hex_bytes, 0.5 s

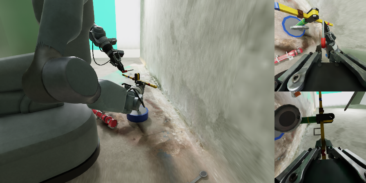R 46 278 857, 33 0 94, 0 -100 0, 12. L -86 202 872, 56 70 -45, 42 -70 -57, 14. Camera 558, 0 36 93, 100 0 0

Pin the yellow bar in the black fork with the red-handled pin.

800800800800800800FFF7E27578BE800800800E79
